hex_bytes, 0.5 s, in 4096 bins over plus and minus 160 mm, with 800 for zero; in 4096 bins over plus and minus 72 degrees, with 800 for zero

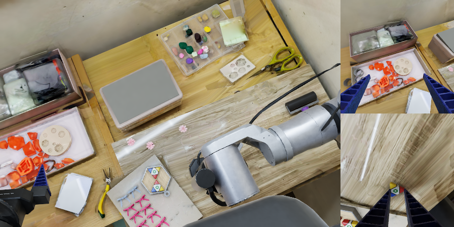R 100 941 29, 0 100 0, 84 0 -54, 27. L -337 787 52, -5 60 80, 100 -1 7, 103. Camera 957, 0 97 22, 100 0 0

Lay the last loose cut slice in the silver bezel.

7B378667E7FA809756CA0800800800800800800000
